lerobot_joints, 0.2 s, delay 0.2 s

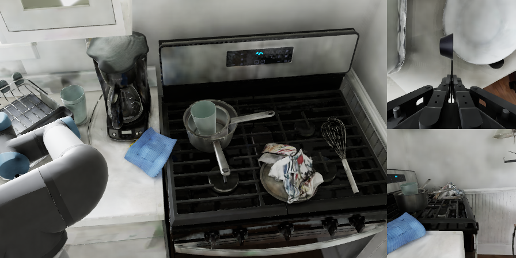R joints -135 -61 93 -119 -85 64, 337 551 74, -9 2 -100, -32 -95 1, 3. Camera -186 -107 1103, 64 13 -76, 20 -98 0
{"j1.pos": -135.2, "j2.pos": -60.8, "j3.pos": 92.9, "j4.pos": -119.2, "j5.pos": -85.4, "j6.pos": 63.5, "grip.pos": 3}

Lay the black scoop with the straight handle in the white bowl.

{"j1.pos": -144.4, "j2.pos": -62.9, "j3.pos": 89.1, "j4.pos": -106.3, "j5.pos": -76.2, "j6.pos": 53.6, "grip.pos": 0}
